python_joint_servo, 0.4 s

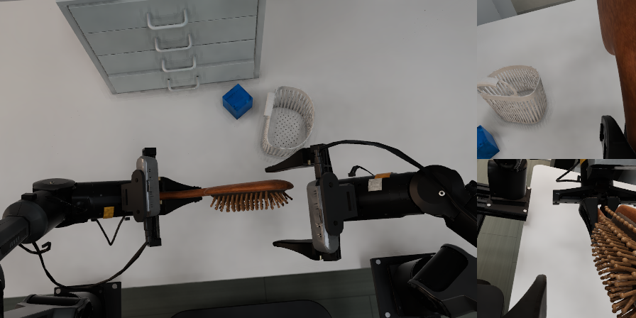R joints 35 56 -32 62 43 -98, 122 -53 292, 11 84 -53, 98 0 21, 100. L joints -15 89 -21 91 -63 -19, 174 79 196, 6 -92 -39, -98 2 -20, 9. Camera -1 19 928, 30 -3 -95, -10 -100 0
right.servo_j([0.606, 0.979, -0.559, 1.080, 0.742, -1.716])
right.gripper.move(0.100)
left.servo_j([-0.264, 1.546, -0.362, 1.588, -1.105, -0.330])
left.gripper.move(0.009)

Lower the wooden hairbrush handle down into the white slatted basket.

right.servo_j([0.705, 1.079, -0.578, 1.142, 0.608, -1.734])
right.gripper.move(0.058)
left.servo_j([-0.265, 1.546, -0.362, 1.589, -1.106, -0.327])
left.gripper.move(0.000)
